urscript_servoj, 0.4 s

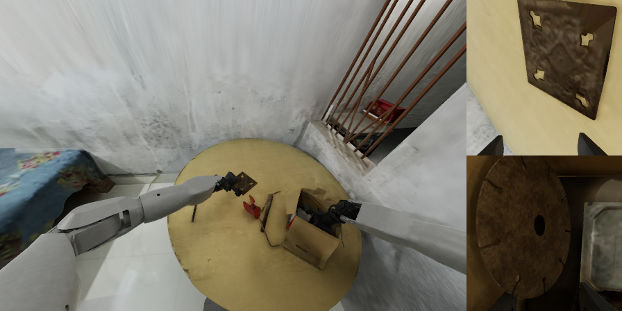R joints -45 -76 84 103 -39 -32 34, 417 -349 86, 4 35 -94, 87 -47 -14, 44. L joints 57 40 -88 -86 -31 9 23, 676 53 129, 59 -43 -68, -42 55 -72, 50. Torso joints -240. Base. Camera 156 62 817, 74 0 -67, 0 -100 0
servoj([-0.7858, -1.3268, 1.4597, 1.7970, -0.6738, -0.5600, 0.5970]) # right
rq_move(131) # right
servoj([0.9885, 0.7008, -1.5400, -1.5000, -0.5434, 0.1564, 0.4052]) # left
rq_move(112) # left
set_torso([-0.240])
set_base([0.000, 0.000, 0.0000])

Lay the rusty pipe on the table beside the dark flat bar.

servoj([-0.7682, -1.3415, 1.4474, 1.8189, -0.6963, -0.5236, 0.5157]) # right
servoj([1.0751, 0.6626, -1.6012, -1.5263, -0.6285, 0.0010, 0.5757]) # left
set_base([0.000, 0.000, -0.0019])
